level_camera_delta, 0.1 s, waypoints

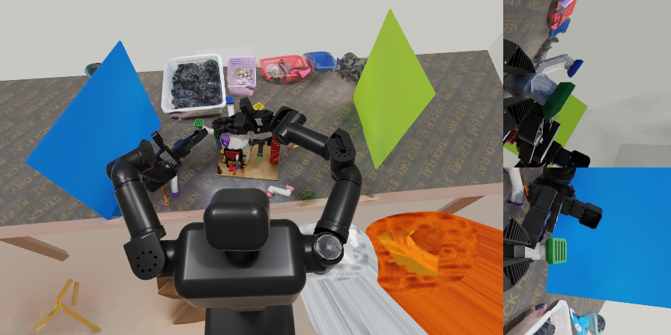R -163 941 732, -95 29 11, 11 0 99, 14. L -218 977 733, 78 -26 57, 34 -59 -73, 26. Camera 1178, -1 87 49, 100 1 0

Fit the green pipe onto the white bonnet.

R500500500500500497513 L500500500500500500495
